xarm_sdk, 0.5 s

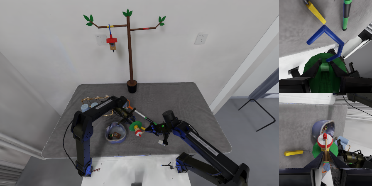R 174 -84 207, 15 80 -58, 1 59 81, 9. L 256 -3 148, -38 -66 -64, 40 -75 53, 16. Camera -125 -22 880, 68 -3 -73, -4 -100 1
right.set_servo_cartesian([174.5, -84.3, 207.4, 125.5, 4.8, 172.6])
right.set_gripper_position(81)
left.set_servo_cartesian([255.8, -3.5, 147.8, 140.6, 33.7, 3.9])
left.set_gripper_position(143)

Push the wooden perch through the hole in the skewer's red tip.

right.set_servo_cartesian([172.6, -85.4, 203.3, 125.9, 4.5, 172.4])
right.set_gripper_position(0)
left.set_servo_cartesian([255.6, -3.8, 147.8, 140.5, 33.7, 3.8])
left.set_gripper_position(0)
